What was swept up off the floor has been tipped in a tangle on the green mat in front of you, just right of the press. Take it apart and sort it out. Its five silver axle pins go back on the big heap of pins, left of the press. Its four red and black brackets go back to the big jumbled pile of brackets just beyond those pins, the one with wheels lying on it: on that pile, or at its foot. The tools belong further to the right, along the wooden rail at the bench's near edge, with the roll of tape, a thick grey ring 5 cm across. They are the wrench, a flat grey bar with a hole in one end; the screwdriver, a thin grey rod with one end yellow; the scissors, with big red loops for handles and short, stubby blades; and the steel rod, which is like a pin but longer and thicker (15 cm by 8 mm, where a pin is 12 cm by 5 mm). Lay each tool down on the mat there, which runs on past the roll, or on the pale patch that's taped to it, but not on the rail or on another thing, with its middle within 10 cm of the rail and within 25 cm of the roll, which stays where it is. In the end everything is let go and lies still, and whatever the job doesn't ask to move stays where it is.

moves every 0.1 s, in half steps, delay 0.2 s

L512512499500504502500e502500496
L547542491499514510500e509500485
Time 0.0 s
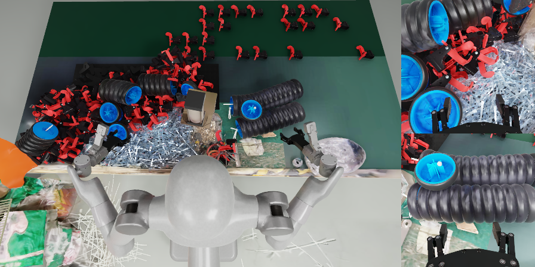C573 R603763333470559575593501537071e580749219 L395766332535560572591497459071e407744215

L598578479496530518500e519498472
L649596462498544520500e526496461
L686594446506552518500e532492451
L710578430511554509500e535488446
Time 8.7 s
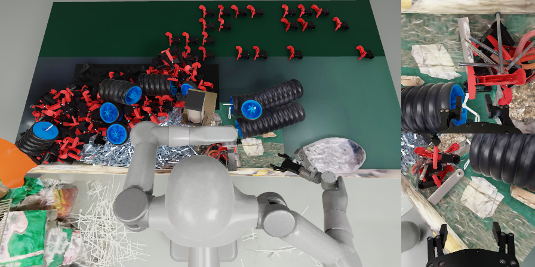C573 R592790302432556548565515574071e612709207 L538787322522597512403522496036e446708310

L502518502500500500464
L502508498500500500464
L502502498500500500477
L502502498498500500489
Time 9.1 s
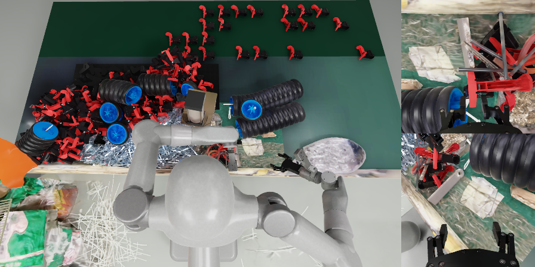C573 R592790302432556548565515574071e612709207 L539790323521597513402522497011e448707310

L502502498498500500489
L502502498500498500489
L500486498
L500472496
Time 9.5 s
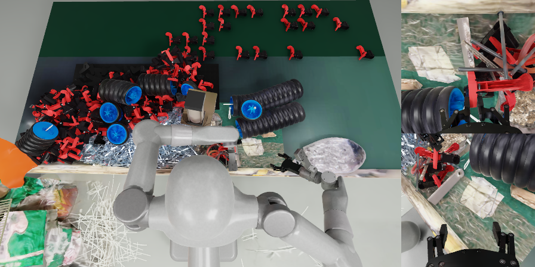C573 R592790302432556548565515574071e612709207 L539790323521597513402521496011e448706310

L502446500
L500428502
L502416504e493432515
L502414504e495422513
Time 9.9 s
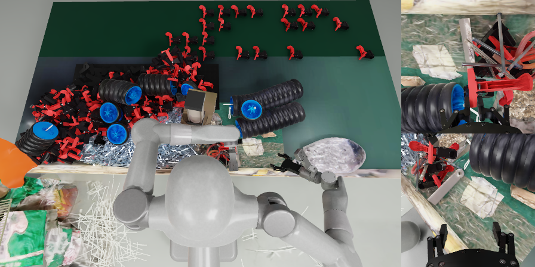C573 R592790302432556548565515574071e612709207 L539779322521597512402521496011e448700312

L499448510
L501484506
hold
hold
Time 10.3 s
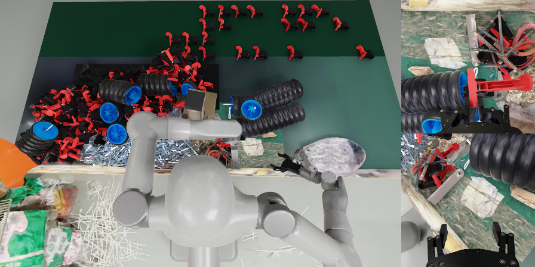C573 R592790302432556548565515574071e612709207 L539770323521597513402521497011e447693313

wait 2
L502500496498502498490e496504500
L509500485497506494490e492518499
L521498472495510488490e490536497
L532496457493516485490e485552493
L535492450494518478490e483568488
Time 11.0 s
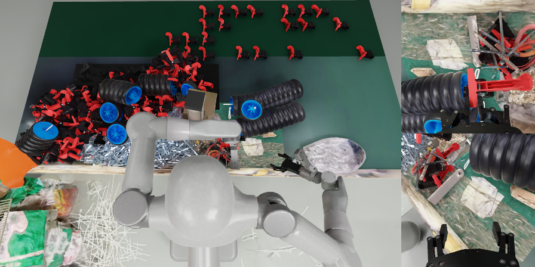C573 R592790302432556548565515574071e612709207 L541770320525596510403525500011e446698312

L537488446494520474490e476580480
L535482448493520471490e475590470
L530476459497516468490e472598460
L522474474501512468490e471602449
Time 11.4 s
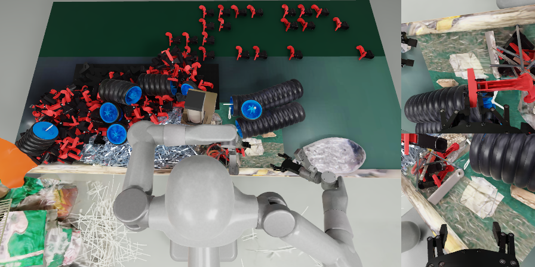C573 R592790302432556548565515574071e612709207 L548767311542591503410542514011e442712308

L507474489503506470490e470604437
L490478505505500471490e469600425
L472488521508494475490e466596413
L449502535512488483490e467588403
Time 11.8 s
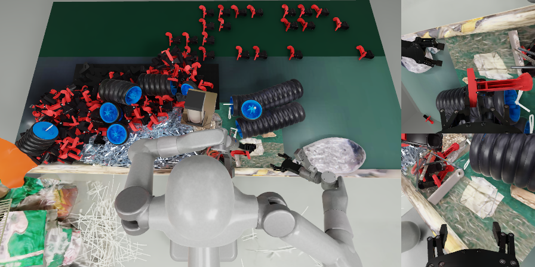C573 R592790302432556548565515574071e612709207 L550761310561579504422559522011e436732296

L428516543513484491490e466578395
L410530543514480497490e468566391
L394542542515478505490e467552389
L383552533511478511490e470540390
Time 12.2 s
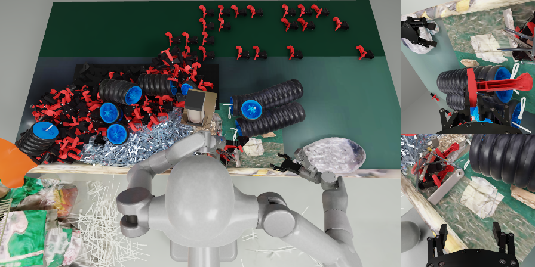C573 R592790302432556548565515574071e612709207 L533765321564573523424561521011e428749273

L374556526509478515490e472528394
L371558514508480519490e472518400
L378552506506482522490e478510412
L391544498504486522490e483504425
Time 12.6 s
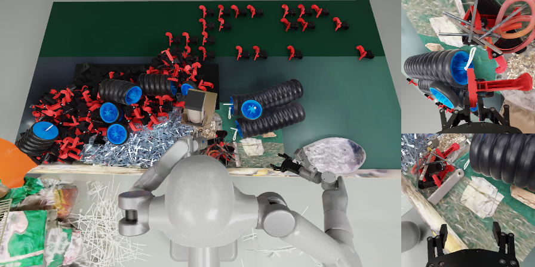C573 R592790302432556548565515574071e612709207 L507776327550578538414549514011e423755254

L409536493504488520490e484500441
L431526492502492516490e488498455
L461514494501496508490e494498474
L484504500e497498488
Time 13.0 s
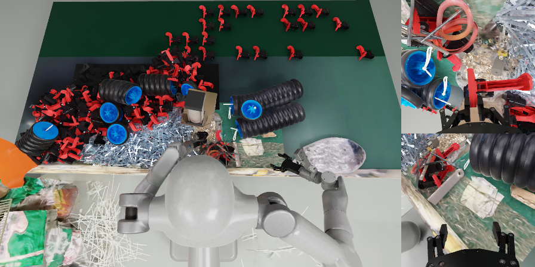C573 R592790302432556548565515574071e612709207 L491783326538582542408537509011e420755243

L496500498
hold
hold
hold
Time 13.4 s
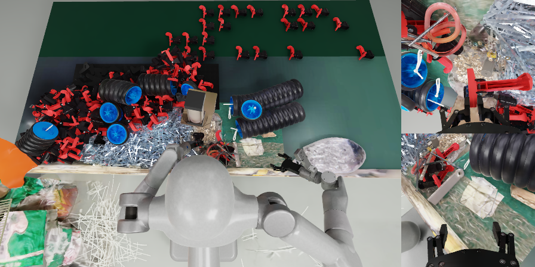C573 R592790302432556548565515574071e612709207 L489783326536583543407536508011e418755242

L496500502e492498505
L489504511502502504490e475492516
L474506527507502507490e451480533
L458508540511502511490e430466543
L435510554513502515490e412450550
L412506567516500519490e405434553
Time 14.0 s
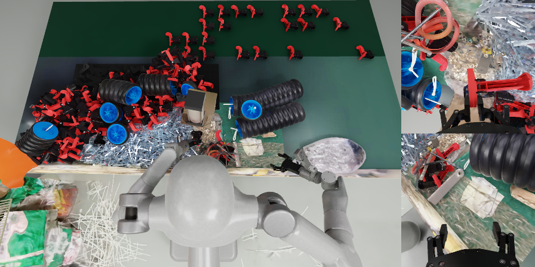C573 R592790302432556548565515574071e612709207 L483784332533582547406531511011e407748248

L389500579520496520490e400416550
L370488587522494520490e403402539
L348474591522490522490e410392529
L338458590524488522490e423390515
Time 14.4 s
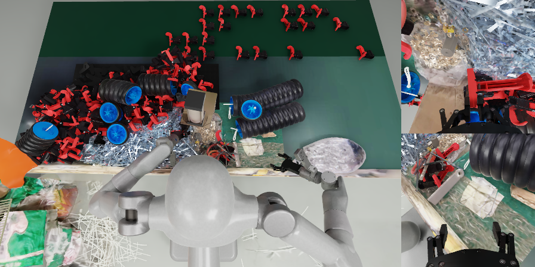C573 R592790302432556548565515574071e612709207 L464784346523578558403519512011e391735255

L339446580524488520490e436392500
L346440567522486518490e449402489
L366440553519488514490e462418483
L397448536515490511490e474438482
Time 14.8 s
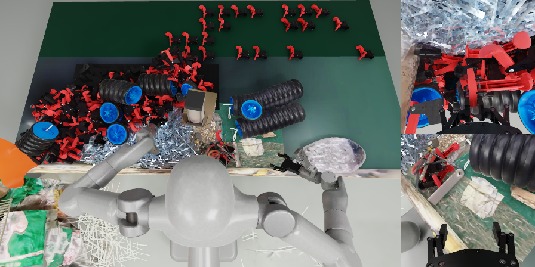C573 R592790302432556548565515574071e612709207 L432774362507570571400505506011e377715257

L436466520509494507490e487462487
L475486508e495486494
L494498503
hold
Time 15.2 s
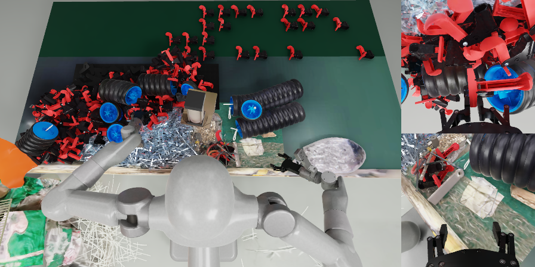C573 R592790302432556548565515574071e612709207 L417767367501565576400500501011e373705254

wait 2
L500528500500500500507
L500554500
L504554496
L502534496
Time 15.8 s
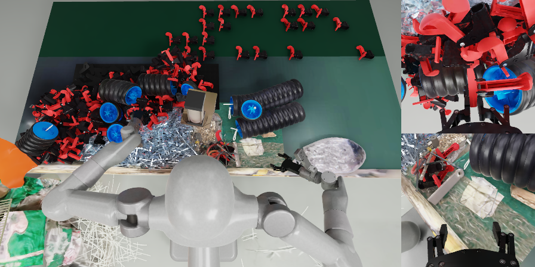C573 R592790302432556548565515574071e612709207 L417772367501564577400499501011e373706255

L502524500
L502524498
L504516498500500500525
L504508498500500500525
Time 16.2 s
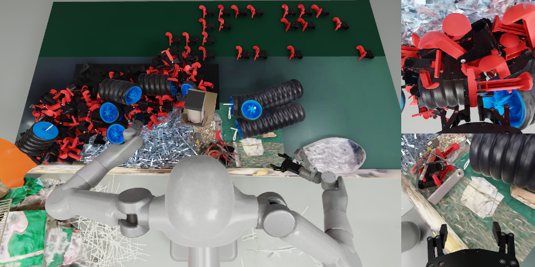C573 R592790302432556548565515574071e612709207 L417777367501564576400500501011e374709255

L502504500500500500517
hold
hold
hold
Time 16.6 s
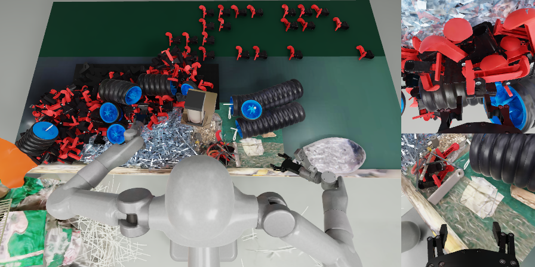C573 R592790302432556548565515574071e612709207 L417778367501564577400499501034e374709255

hold
L501486490
L500472482
L498450482
L496438482
L497456492
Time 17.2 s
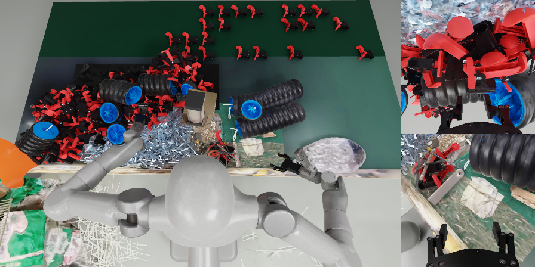C573 R592790302432556548565515574071e612709207 L418773364501565576400500501034e373706254

L498484500
hold
hold
L518504494497498492500e502508502
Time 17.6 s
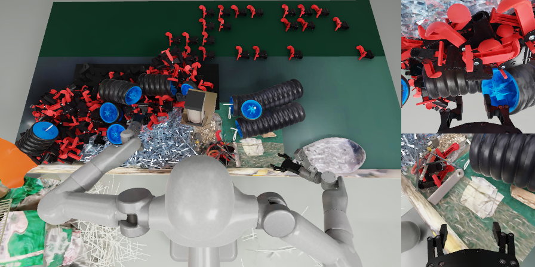C573 R592790302432556548565515574071e612709207 L417768363501564577400500501034e372704252

L566518480492494477500e509532507
L624534452484488457500e521564510
L663542422472482442500e534590503
L675540397462478437500e545602492
L665528380456478438500e552602477
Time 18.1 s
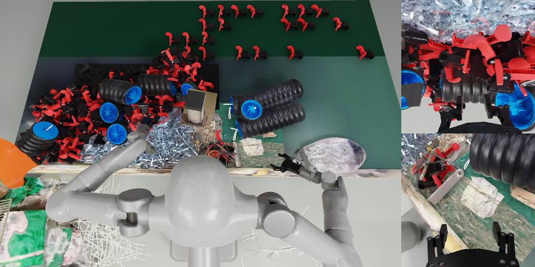C573 R592790302432556548565515574071e612709207 L439774354512572569404526489034e376714252

L643514378455480444500e553590465
L607504395460484456500e547570463
L564498434473490472500e532542473
L522498476489496489500e513516489
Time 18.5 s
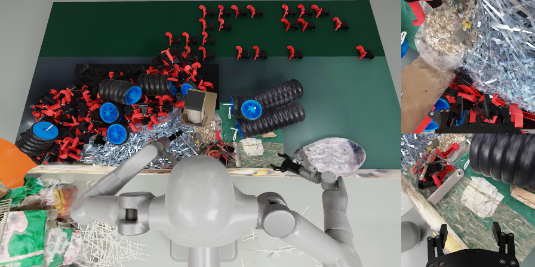C573 R592790302432556548565515574071e612709207 L469778328535582545425554461034e385731248

L504498496
hold
hold
hold
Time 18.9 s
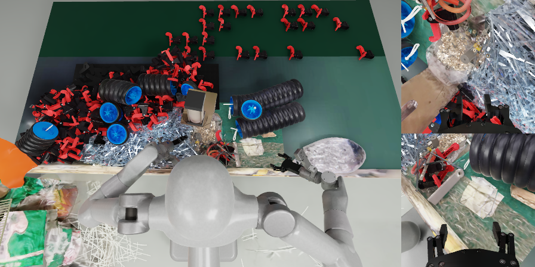C573 R592790302432556548565515574071e612709207 L471778326537582543427555459034e388735246

L514504499495496492500e508508501
L554518495480484476500e531530509
L605536488460472458500e562556520
L650538476445468445500e587568530
L681528463432468442500e606568536
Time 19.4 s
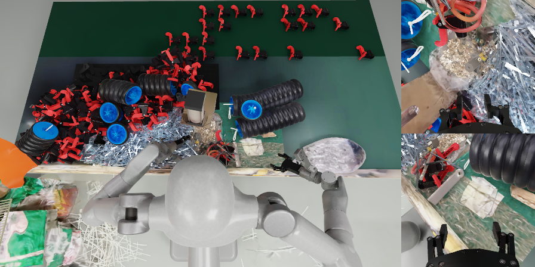C573 R592790302432556548565515574071e612709207 L482782325547581536443558442034e395740248

L694512451427474447500e616560539
L686494444432482456500e614544537
L650484448445490471500e593528531
L593486463466498483500e560514520
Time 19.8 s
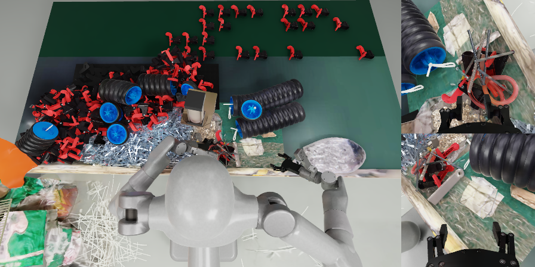C573 R592790302432556548565515574071e612709207 L520785315572569508478533408034e414752255

L537492486487500493500e525504508
L508500499
hold
hold
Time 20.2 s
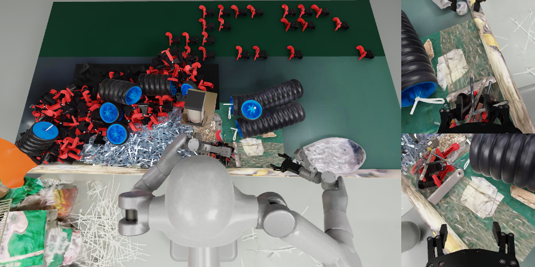C573 R592790302432556548565515574071e612709207 L531783310577564499481521404034e424755258

hold
L524518500500500502491
L546538500500500502491
L552542495500502500493
L546538498
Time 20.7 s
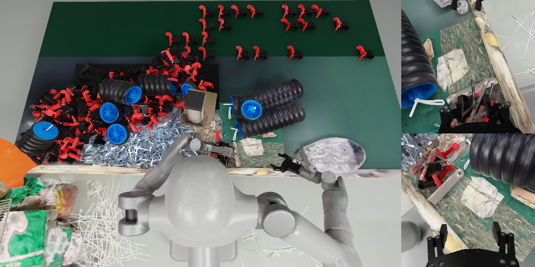C573 R592790302432556548565515574071e612709207 L536787310576565499481521404028e427755258

L536528499
L528520499
L514510499500500500474e501498510
L504502500500500500474e493496509
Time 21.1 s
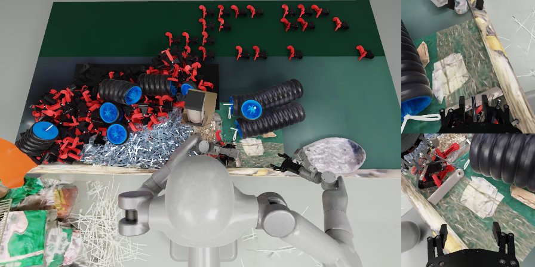C573 R592790302432556548565515574071e612709207 L544793310577564498481520404021e433756260

L496502502502500500485
L496502500500500500496
L496502500
L498502500
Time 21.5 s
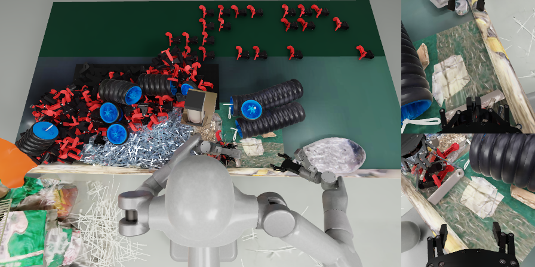C573 R592790302432556548565515574071e612709207 L544793310577564499481521404005e433755261

L502490504
L507478507
L517456512
L522444516
L517430514
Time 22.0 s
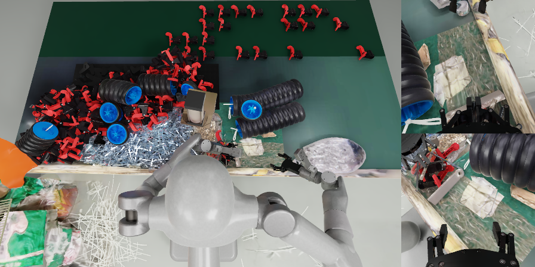C573 R592790302432556548565515574071e612709207 L545790311576565498481520404005e434755263

L509424511e494484543
L505452508e489486533
L499488506
hold
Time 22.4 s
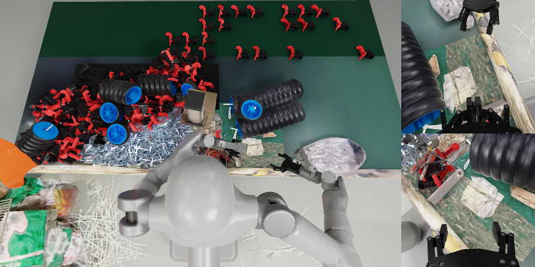C573 R592790302432556548565515574071e612709207 L548777313577564498481520404005e435753268

hold
hold
L486504499e486500499
L458514498502500504496e455496496
L421528493505502508496e419488494
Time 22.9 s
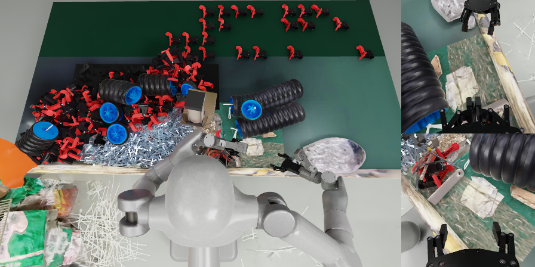C573 R592790302432556548565515574071e612709207 L547777313577564498481520404005e431752269

L392534484505502510496e391476490
L375532478503502512496e376462484
L374526468501504512496e380452481
L386518465501504512496e393446478
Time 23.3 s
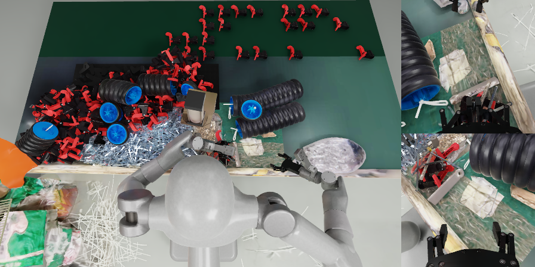C573 R592790302432556548565515574071e612709207 L527783310573569499479521405005e415747268

L408512466499502510496e418450480
L446504477e451466487
L479502490e479486494
L496500496
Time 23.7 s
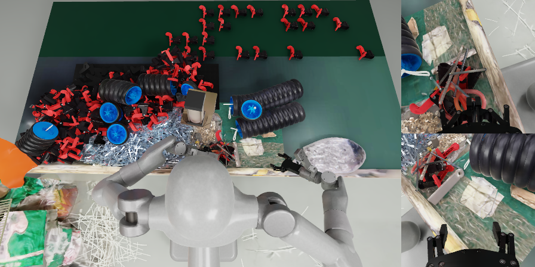C573 R592790302432556548565515574071e612709207 L509786304568573497476519405005e398739264

hold
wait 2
L489506507502504502496e496494504
L453526531507508509496e481478512
L400550564514512521496e466456519
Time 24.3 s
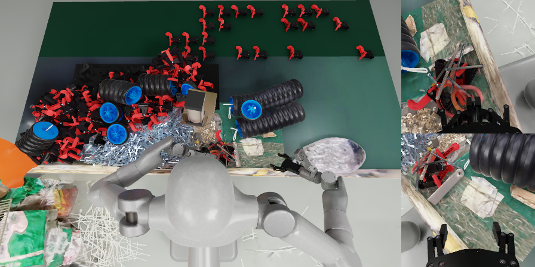C573 R592790302432556548565515574071e612709207 L506787304568574497474520406005e394735265

L348560589517516529496e454438522
L309554600517516535496e449426517
L287538603518512537496e451424511
L289518588513510533496e456428502
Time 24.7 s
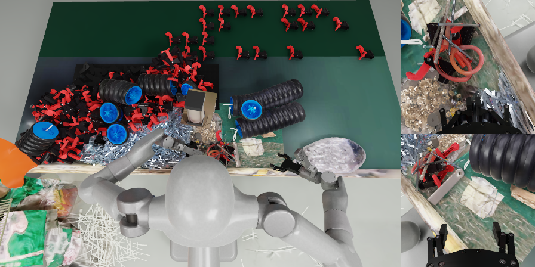C573 R592790302432556548565515574071e612709207 L480797319554584498460524412005e387726267

L321504565509508527496e468442499
L383496539506502520496e482464498
L453498514503500508496e494486499
L490500503
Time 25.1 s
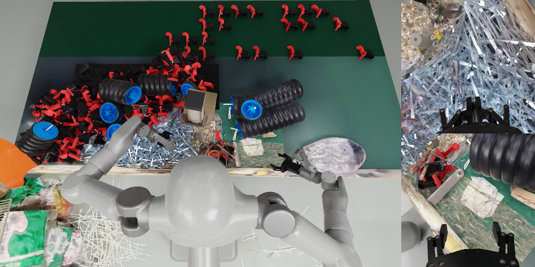C573 R592790302432556548565515574071e612709207 L445799332537593502450521416005e381715268

hold
hold
hold
hold
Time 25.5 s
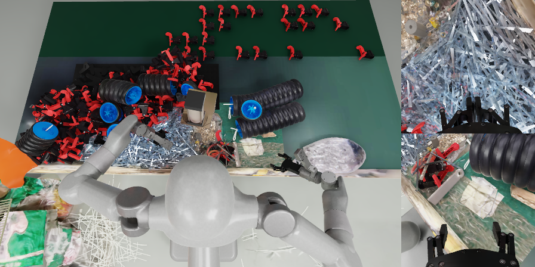C573 R592790302432556548565515574071e612709207 L443799333536593502450521416005e380714268

L500510500498500500507
L500520498
L502520498
L502518498
L502518500
L502518498
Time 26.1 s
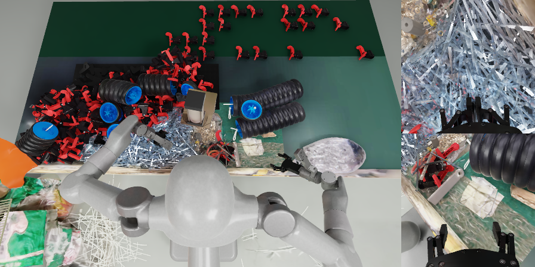C573 R592790302432556548565515574071e612709207 L443802333536593501450521416005e381715268

L504512498500500500516
L504504498500500500516
L502502498500500500512
hold
